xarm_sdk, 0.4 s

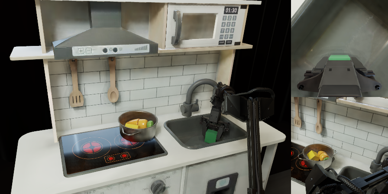R 357 -191 31, -15 23 -96, 82 58 1, 37. Camera -198 337 466, 83 -40 -39, -42 -91 3
arm.set_servo_cartesian([357.3, -191.0, 30.9, 179.4, -16.2, 125.5])
arm.set_gripper_position(611)

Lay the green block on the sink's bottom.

arm.set_servo_cartesian([358.1, -190.2, 46.0, 179.6, -16.1, 125.2])
arm.set_gripper_position(850)
